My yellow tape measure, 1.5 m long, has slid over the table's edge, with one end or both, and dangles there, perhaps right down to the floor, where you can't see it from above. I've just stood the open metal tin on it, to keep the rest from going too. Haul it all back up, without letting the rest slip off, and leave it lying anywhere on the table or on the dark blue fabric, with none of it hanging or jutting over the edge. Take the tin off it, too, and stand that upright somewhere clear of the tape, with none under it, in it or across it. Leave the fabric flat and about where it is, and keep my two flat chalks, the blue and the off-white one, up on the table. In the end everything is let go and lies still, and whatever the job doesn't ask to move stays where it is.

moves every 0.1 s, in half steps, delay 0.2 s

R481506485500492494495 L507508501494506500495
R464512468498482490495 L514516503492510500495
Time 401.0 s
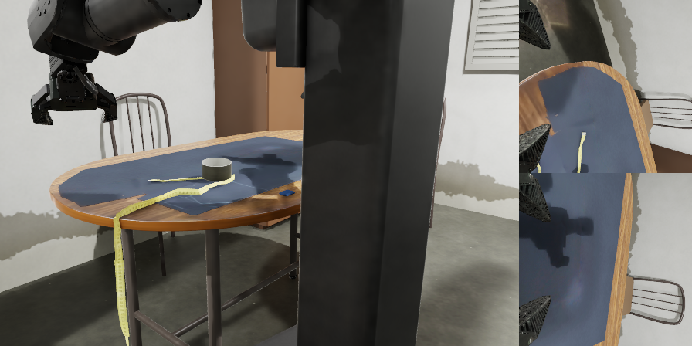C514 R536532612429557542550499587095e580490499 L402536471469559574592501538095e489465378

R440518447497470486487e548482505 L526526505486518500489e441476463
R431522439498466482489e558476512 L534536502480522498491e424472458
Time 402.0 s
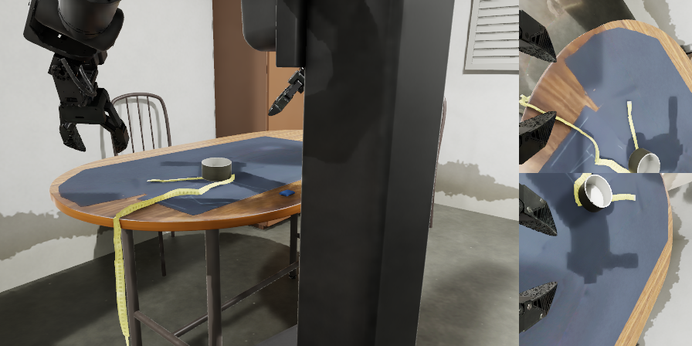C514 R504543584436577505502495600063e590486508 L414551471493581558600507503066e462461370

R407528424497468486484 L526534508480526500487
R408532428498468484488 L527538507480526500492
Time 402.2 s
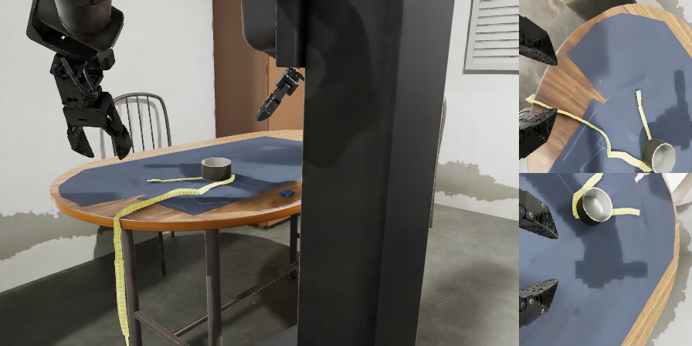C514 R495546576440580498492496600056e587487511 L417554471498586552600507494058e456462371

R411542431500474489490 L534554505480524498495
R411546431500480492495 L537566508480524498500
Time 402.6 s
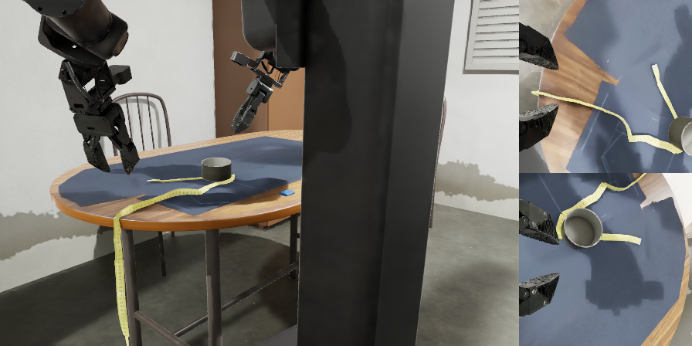C514 R478554561450585487472499596042e577489518 L423564471506592538597504476049e442465377

R451540464500494497500 L511532505492514500500
R466528472 L507524501492510500500
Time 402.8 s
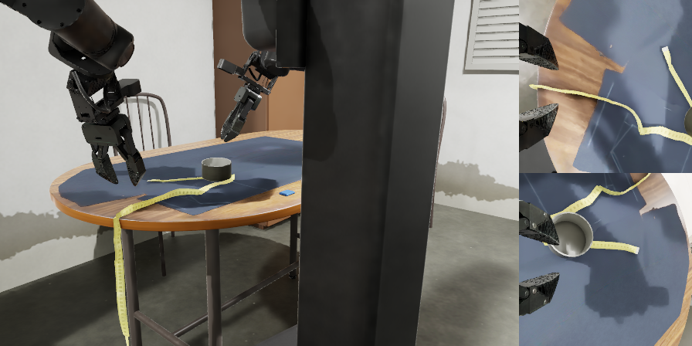C514 R471559555452586484468500595041e571491518 L426570472509594532595502469048e438467381

R483514489e492498511 L501512501494504500500
R493504496e500496514 L499502504
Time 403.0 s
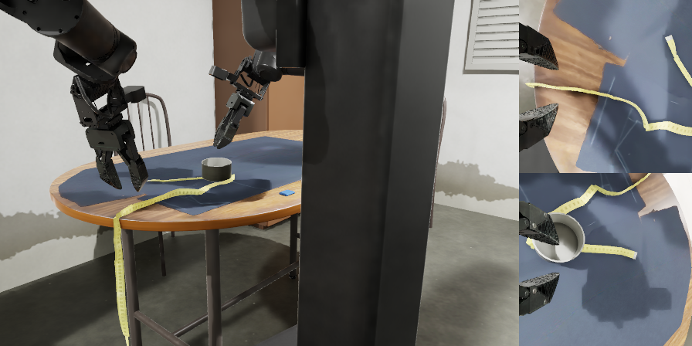C514 R467563551453587483467500594041e567491518 L427573472510595529594501465048e436469384

R501500504
hold
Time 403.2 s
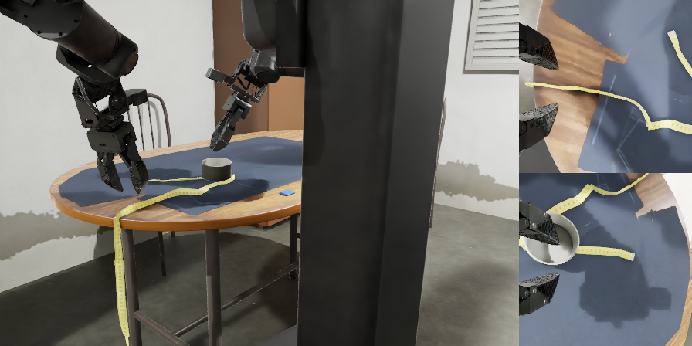C514 R465564550453587483466501594041e566491518 L427574472510596527593500464048e435470385

hold
hold
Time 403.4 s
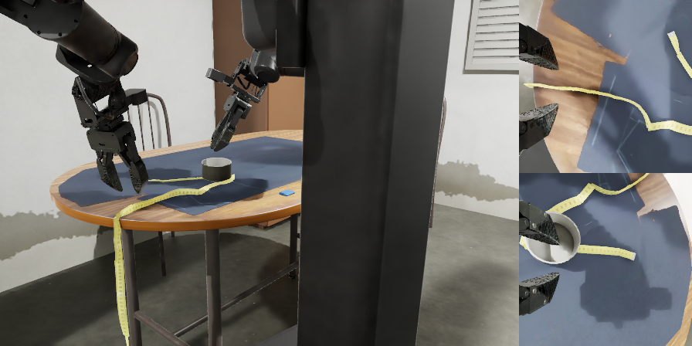C514 R465564550453587483466500594041e566491519 L427573472510596527593500464048e435470386

R494514503 L501508499500500500495
R489528506 L501516499500500500495
R489540503500498500493 L501524501501500501490
R489546503499498501493 L500528503501500501492
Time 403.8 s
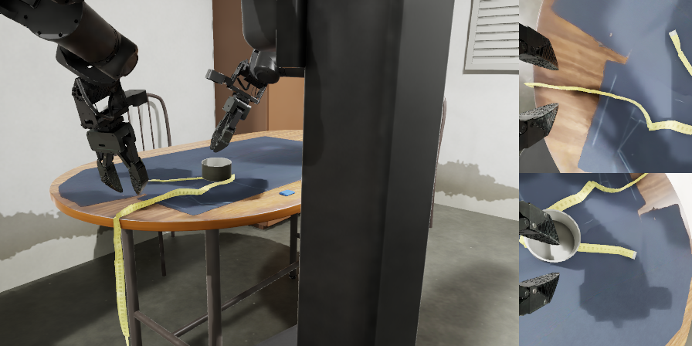C514 R465566551453587484466500594041e566491520 L427574472510596527593500464046e435470386

R494544500497500500492e489496517 L501526501501500499490
R497536500499500499495e492496520 L499522501500500500493
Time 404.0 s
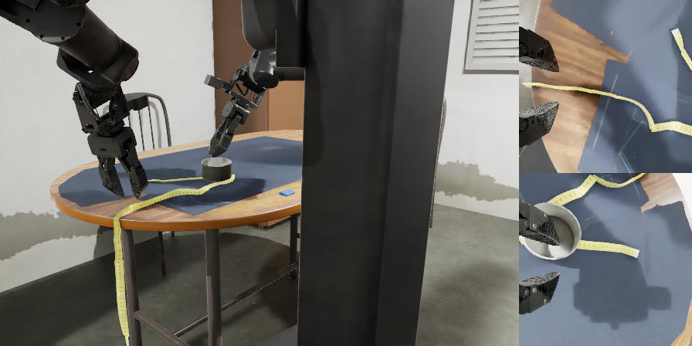C514 R464570552453587483466499594038e564491520 L427577472510596527593501464041e435471386

R500524503501498499495 L499514501500500500494
R500518503 L500510503
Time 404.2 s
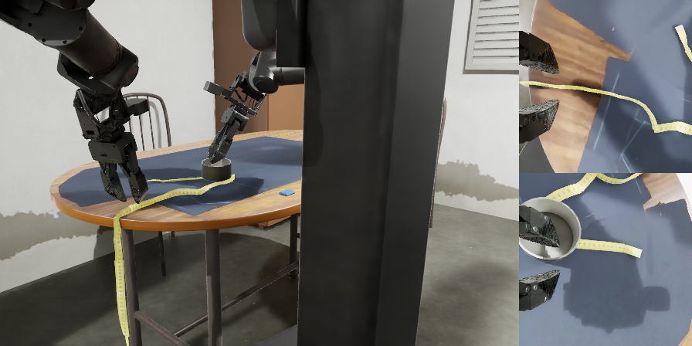C514 R463574551453586483466500594034e563491521 L427580472510596527593500464036e436472387

R500510500500500500468 L497504503501500501466
R500504497500500500469 L500502503501500501467
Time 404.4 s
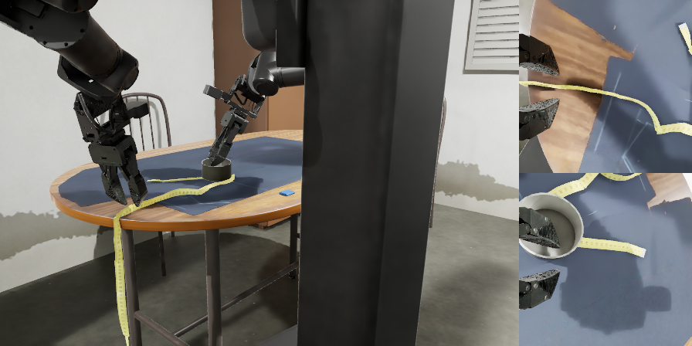C514 R463576552453587483465500594031e562491522 L427581472510596527593500464033e436472387

R497500497500500500478 L500500503500500500477
R500500497500500500493 L501500501500500500495
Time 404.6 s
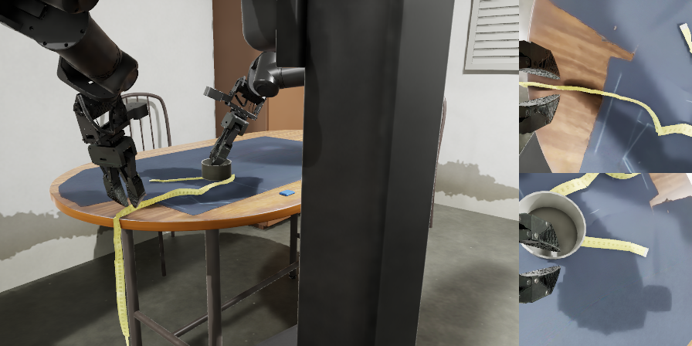C514 R463577552453587483466500594015e562491522 L427581472510596527593500464014e436472388

R500500497500500500493
R500502497500500500493
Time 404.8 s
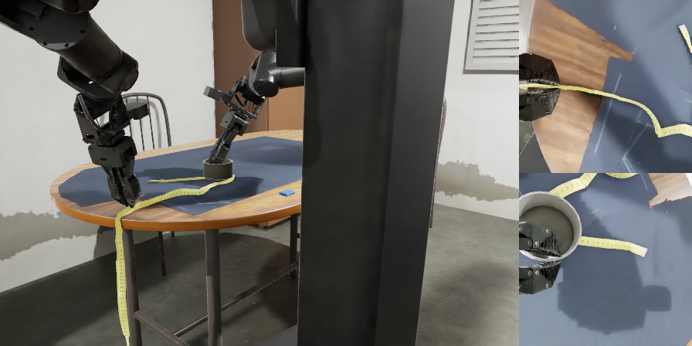C514 R463577552453587483466500594007e562491522 L427581472510596527593500464003e436472388

hold
L504478510
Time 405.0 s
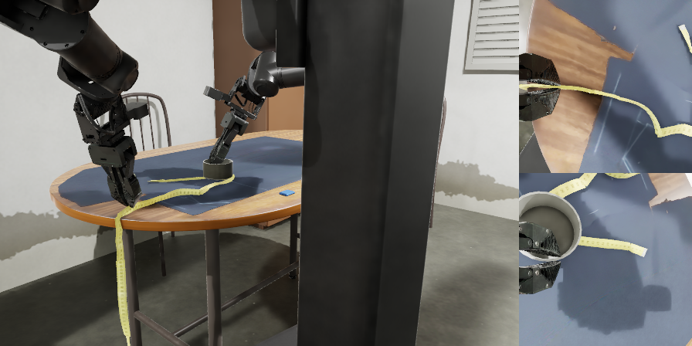C514 R463577552453587483466500594007e562491522 L427581472510596527593500464003e436472388

L509456517
Re503496514 L513436535
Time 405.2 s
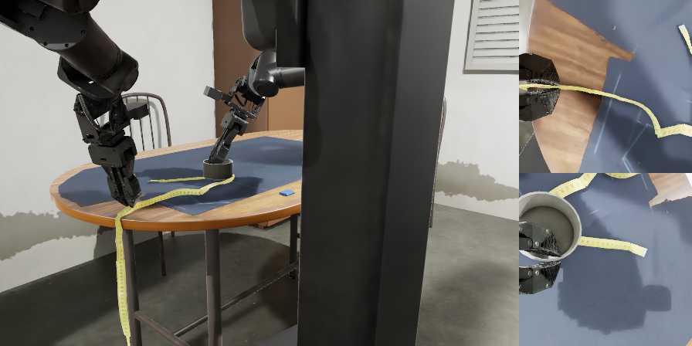C514 R463577552453587483466500594007e562491522 L427581472510596527593500464003e436472388

Re505494518 L514430546
L509454539
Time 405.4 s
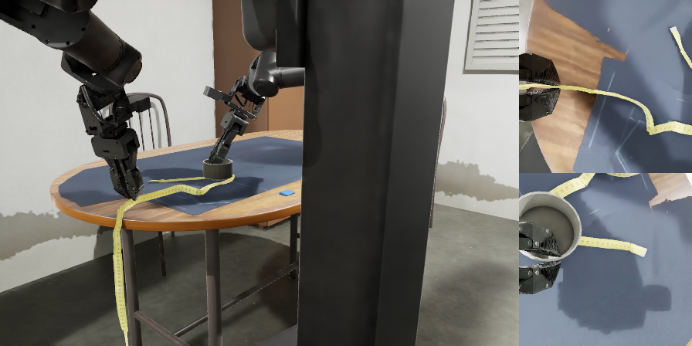C514 R463577552453587483466500594007e562491523 L429576474510596527593500464003e435472388

R504500501 L503482520
R504502501
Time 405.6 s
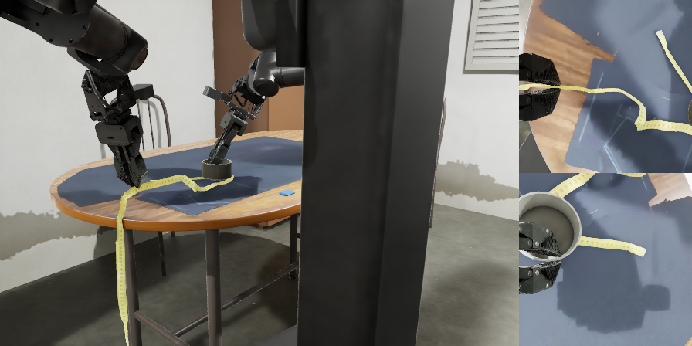C514 R462577551453586483466500594007e563490524 L430570478510596527593500464003e434473389

R504502501
R504502501
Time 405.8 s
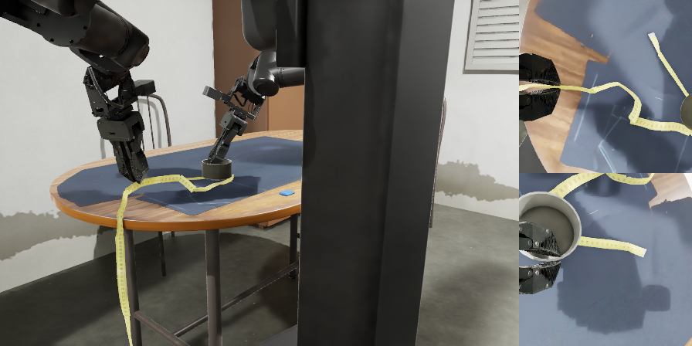C514 R462577551453587483465500594007e563490524 L430569479510596527593501464003e434473390

hold
hold
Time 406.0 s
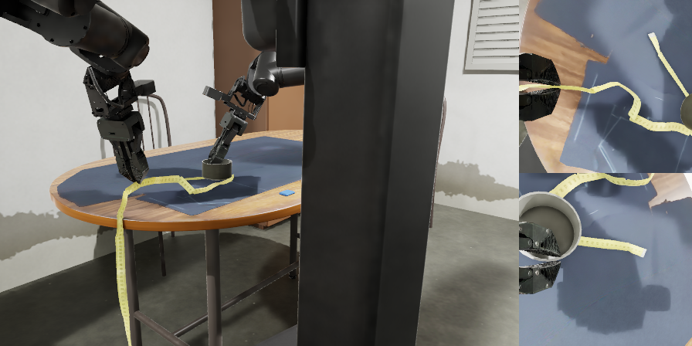C514 R462577551453587483465500594007e563490524 L430569479510596527593501464003e434473390

hold
R503478503
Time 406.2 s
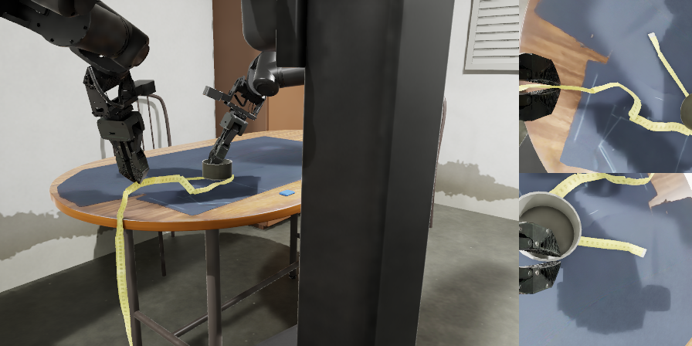C514 R462577551453587483465500594007e563490524 L430569479510596527593501464003e434473390

R504454501
R521442512501502501493
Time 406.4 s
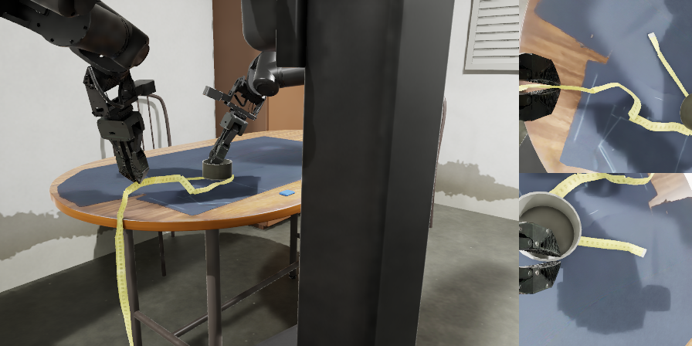C514 R463576551453587483466500594007e563490525 L430569479510596527593501464003e434473390

R540442522500504503493
R574468538501508501493
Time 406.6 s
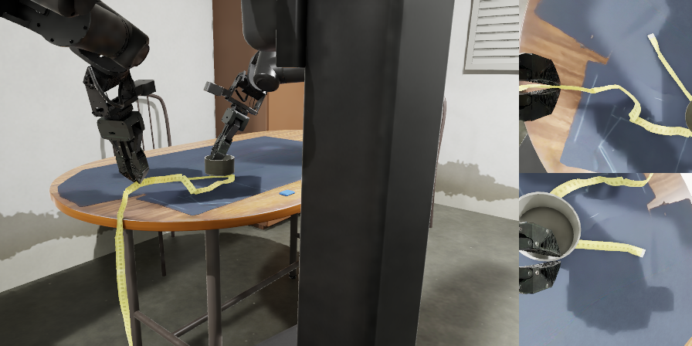C514 R465572552454587483466501594007e566490525 L430569479510596527593501464003e434473390

R591486544501510501493
R605498543500512500493
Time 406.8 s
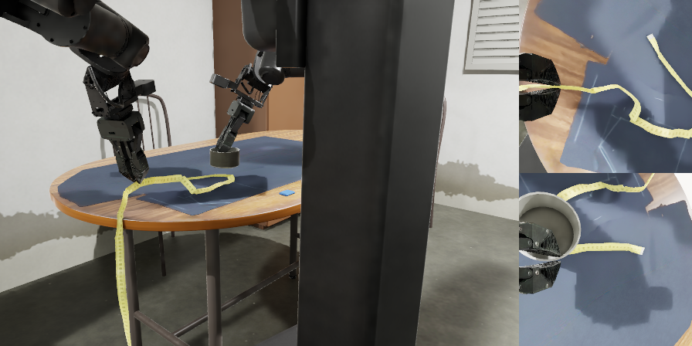C514 R470567554453587484468501595007e571489525 L430569479510596527593501464003e434473390

R604496545500512500493
R604496545501512501493
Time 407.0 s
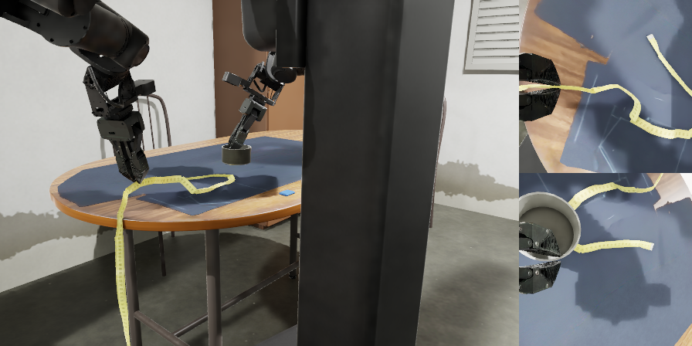C514 R479567558453587485472501596007e578487524 L430569479510596527593501464003e434473390

R606496546501512501493
R604498542500512500493
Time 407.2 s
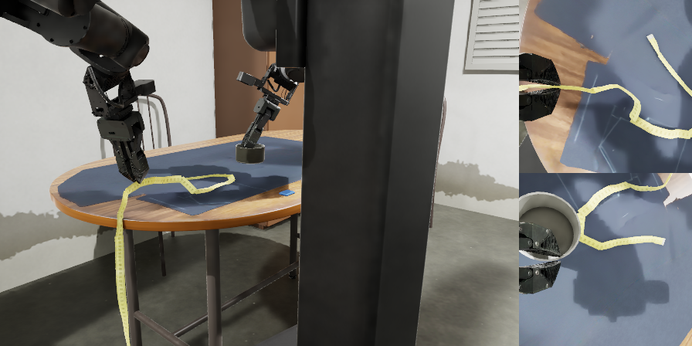C514 R490567563452587487476501597007e586484523 L430569479510596527593501464003e434473390

R600498543500510500493
R578508534501508501493
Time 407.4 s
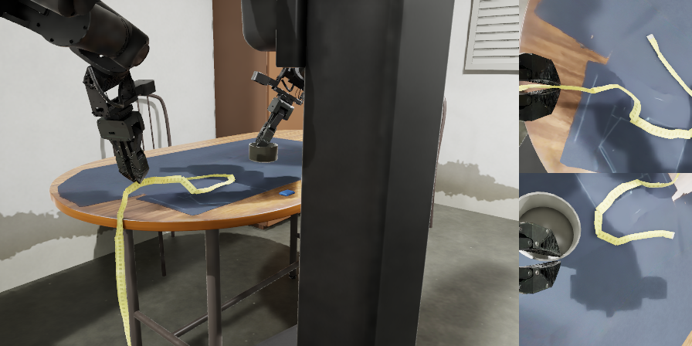C514 R500566567451587489480501598007e592481522 L430569479510596527593501464003e434473390

R564520528501508499493
R534532513
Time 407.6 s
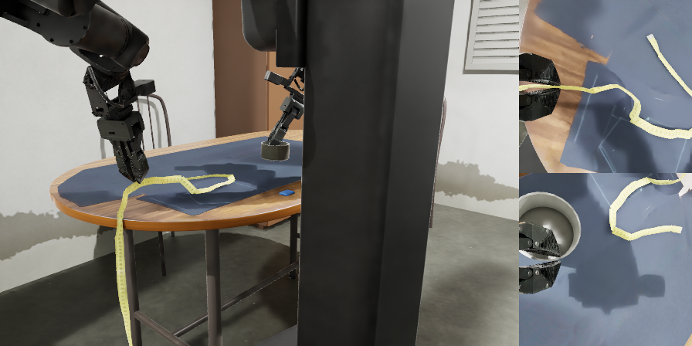C514 R509567571451587491483501599007e597479520 L430569479510596527593501464003e434473390

R516538510
R499536504
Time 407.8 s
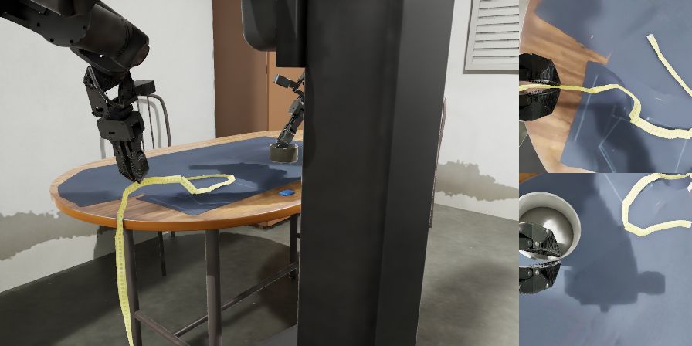C514 R515570573452587492485501599007e599478520 L430569479510596527593501464003e434473390

R493530502
R492514503
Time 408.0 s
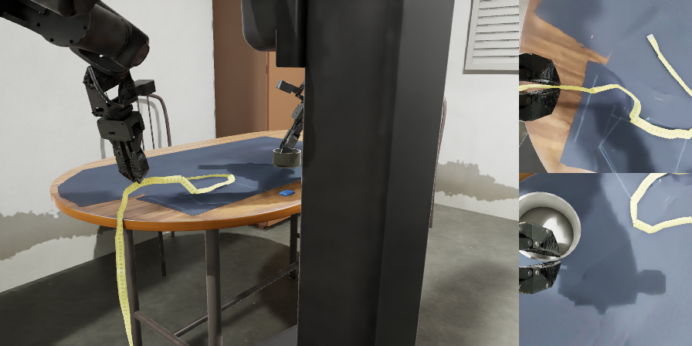C514 R517574574452587492486501599007e598478520 L430569479510596527593501464003e434473390

R492502503
R490496504
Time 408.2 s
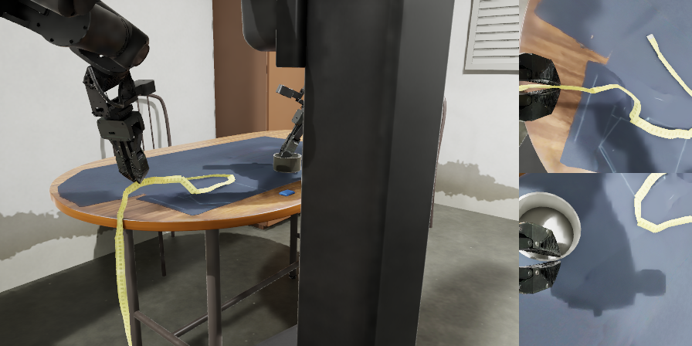C514 R517577574452587492486501599007e597479520 L430569479510596527593501464003e434473390

R492494503
R492494503
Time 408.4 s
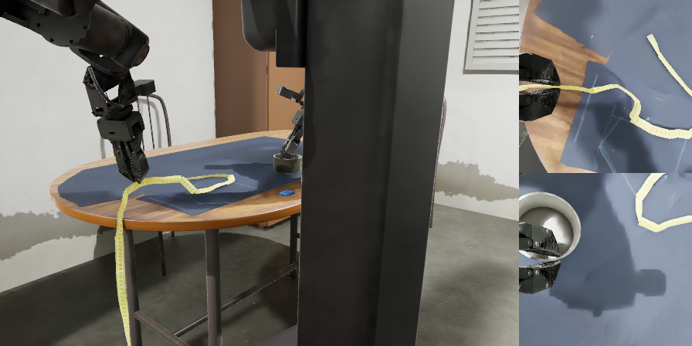C514 R517577574452587492486501599007e597479520 L430569479510596527593501464003e434473390

R493496502
R496498501
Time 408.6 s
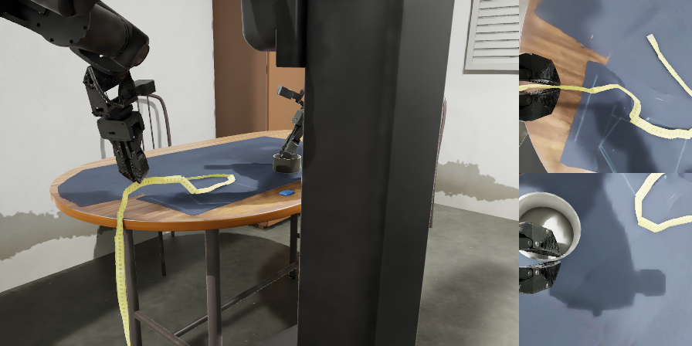C514 R517577574452587492486501599007e597479520 L430569479510596527593501464003e434473390

R497498503
hold
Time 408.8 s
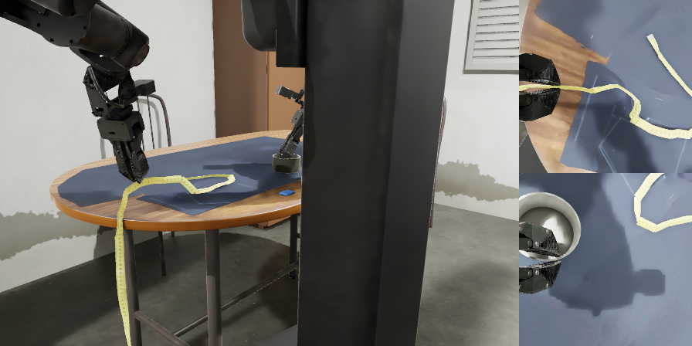C514 R517577574451587492486501599007e597479520 L430569479510596527593501464003e434473390

hold
hold
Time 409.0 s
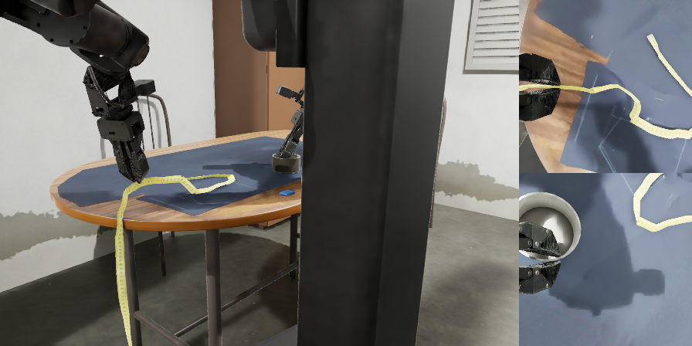C514 R516577574451587492486501599007e597479520 L430569479510596527593501464003e434473390

hold
R500500500500500500527 L503484523506500497498
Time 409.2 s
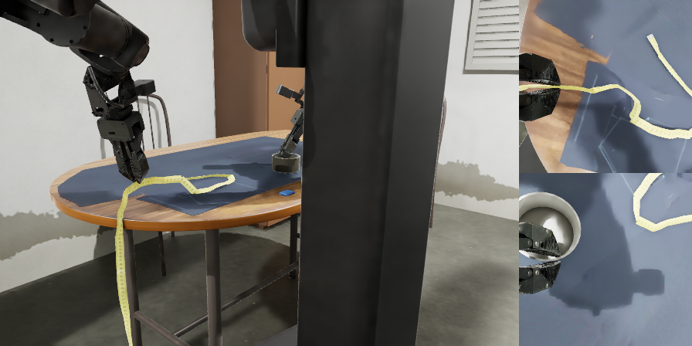C514 R516577574451587492486501599007e597479520 L430569479510596527593501464003e434473390

R500498500500500500527 L508468544510500496498
R503476500500500500524 L508448575517500494498
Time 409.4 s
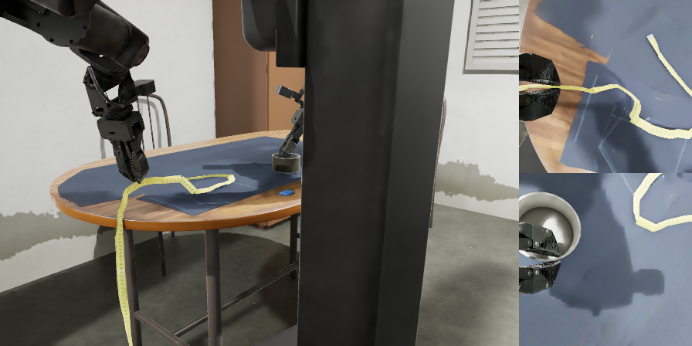C514 R516577574451587492486501599008e597479520 L430568480510596528593500464003e434473390

R508454500500500500510 L513436590518500493498
R518424501500500506500 L512430600521500493498
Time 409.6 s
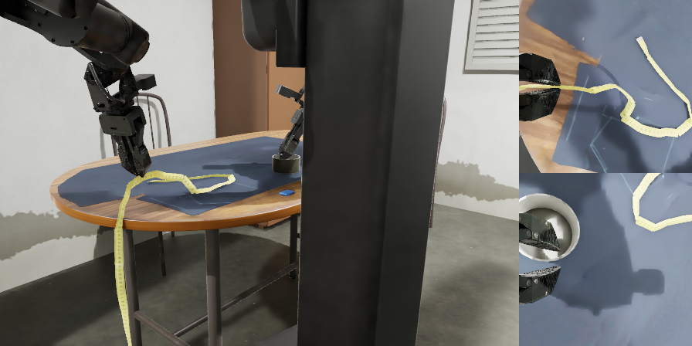C514 R516576574451587493486500599027e597479520 L431565485512594531593500464003e434474391

R527408501497500511500 L516430602521502493498
R533416501497500514500 L516432599521502493498
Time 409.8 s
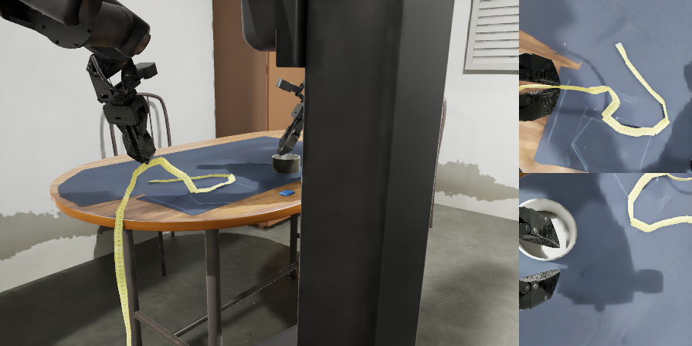C514 R516570575450586493486500599032e600477519 L433558494515592537593500464003e433476394

R533428501497500517500 L515430600521502493498
R528450497496500513500 L516430599521500493498
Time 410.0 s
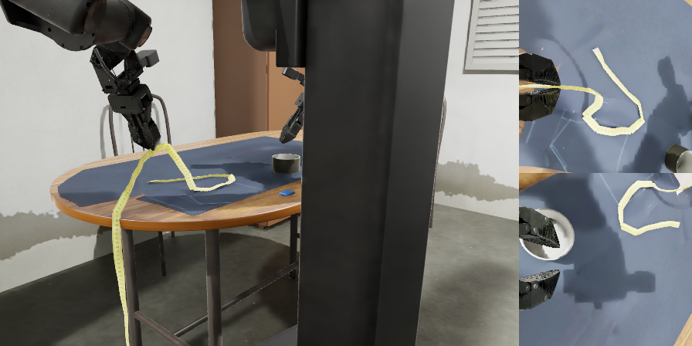C514 R518560575445583492486500599033e604474518 L434552503518588543593500463003e433478398

R523468500497500509500 L516430602521500493498
R510486496 L517432600520502491498
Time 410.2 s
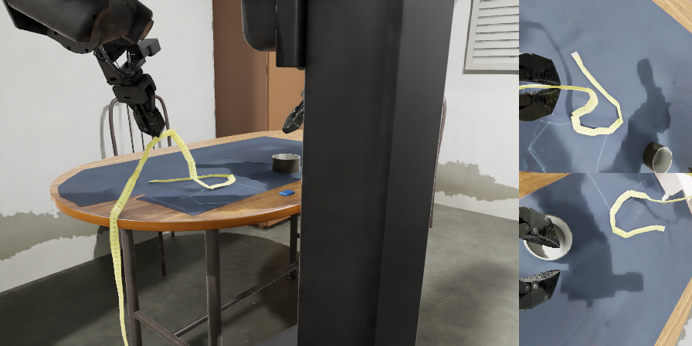C514 R521553575440580492486500599033e608471516 L436545513520585549593500463003e433481403

R506496497 L516432599520502491498
R501500496 L515432600518500493498
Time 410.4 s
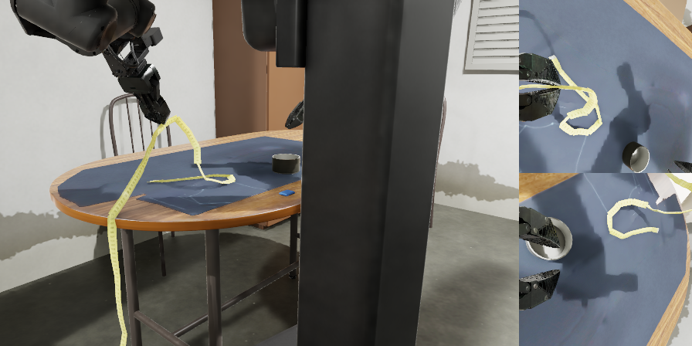C514 R522550575438578491486500599033e609470515 L438538523523580555593500462003e433484409

L516434599518500493498
L517434600518502493498
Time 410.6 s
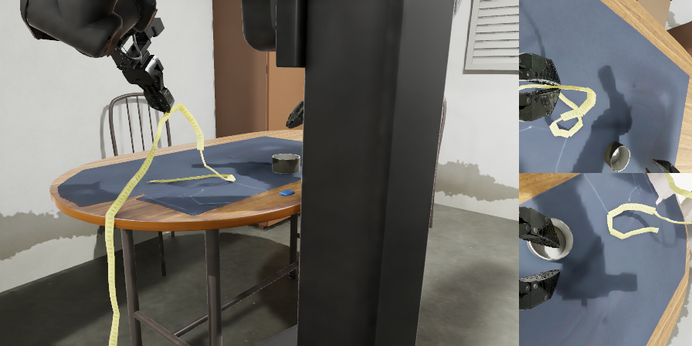C514 R522550575438578491486500599033e610470514 L439532532525576560592500462003e433486416

L516434599518502493498
L517432600517502494498
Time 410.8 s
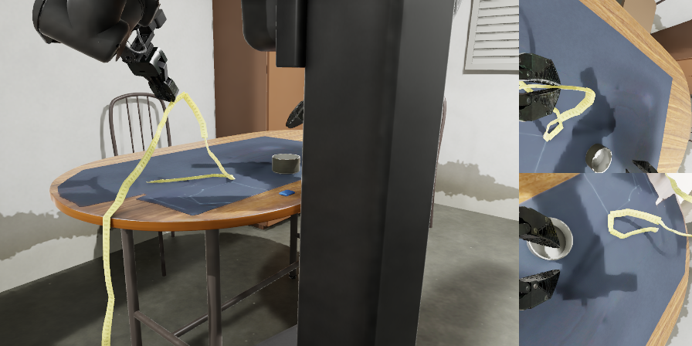C514 R522550575438578491486500599033e610470514 L441525542527572564592500462003e433487423

L517434600517502494498
L517434600517500494498
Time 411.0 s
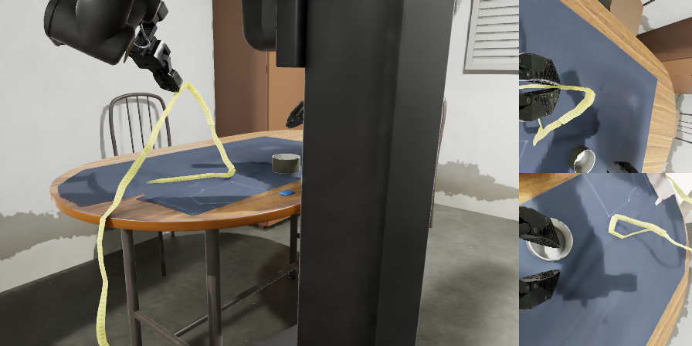C514 R522550575438578491486500599033e610470514 L442519551529567568592500461003e433488431

L516436602515500493498
L518434603515502493498
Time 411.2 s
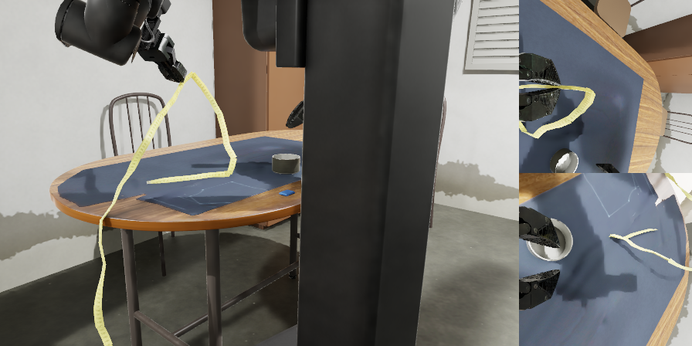C514 R522550575438578491486500599033e610470514 L444512561531563572592500461003e434488439

L516434602515500495498
L516434602515500495498
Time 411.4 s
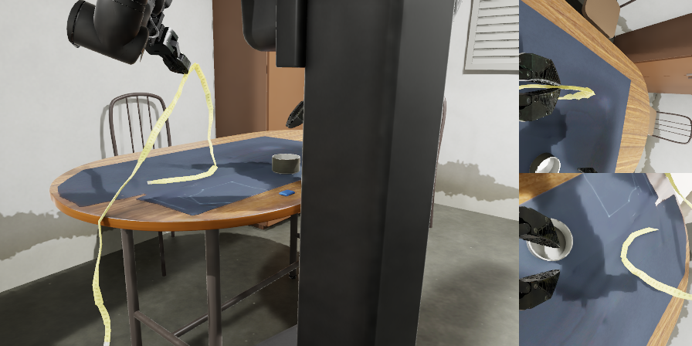C514 R522550575438578491486500599033e610470514 L446506571533558575592499461003e435488447

L517436600517502494497e494470572
L515436600515502493498e489464570
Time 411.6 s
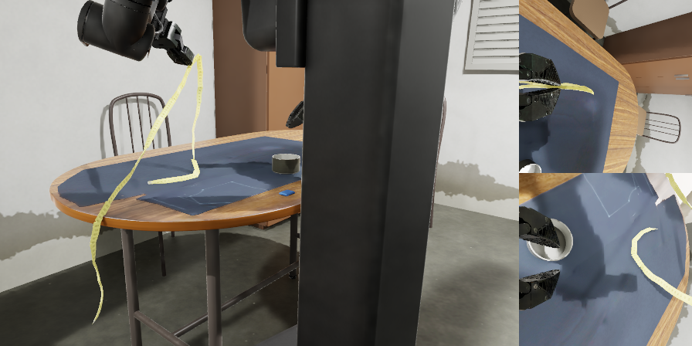C514 R523550575438578491486500599033e610470514 L448500581533553578592500460003e436486455

L510438599514500494497
L517434600515500495497
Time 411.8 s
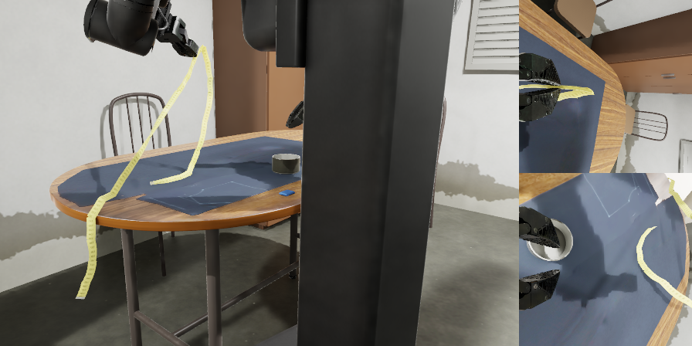C514 R523550575438578491486500599033e610470514 L450494591536548580592500460003e436483462

L519438599514500494498
L514444589514500494498e490452560
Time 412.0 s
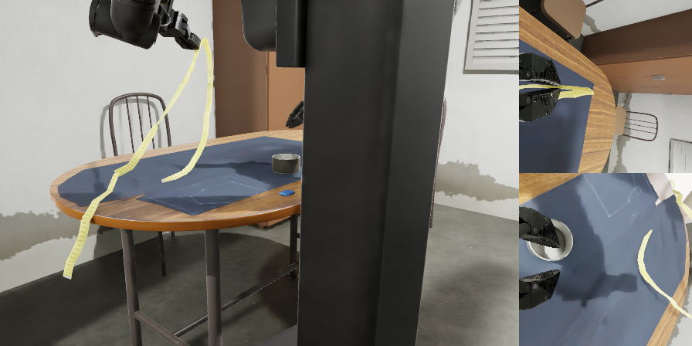C514 R523550575438578491486500599033e610470514 L451487601536543583591500460003e436480469

L511450580513500496497e478448549
L501468557507500498497
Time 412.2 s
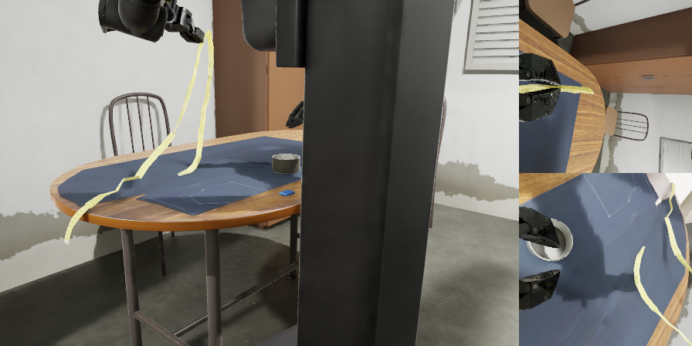C514 R523550575438578491486500599033e610470514 L453481610538538584591500459003e437476476

L504476540504500499497
L503488520
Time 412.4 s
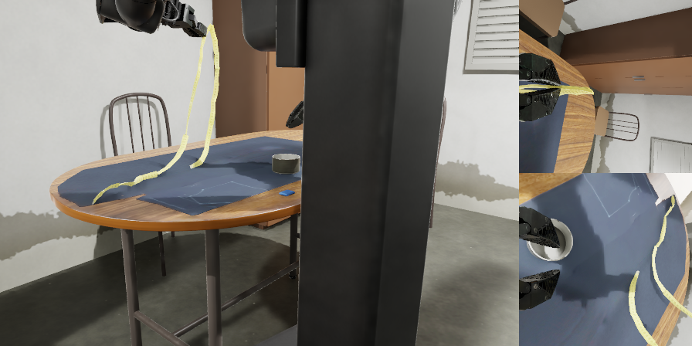C514 R523550575438578491486500599033e610470514 L454477617538534586591500459003e435471480

L502496507
hold
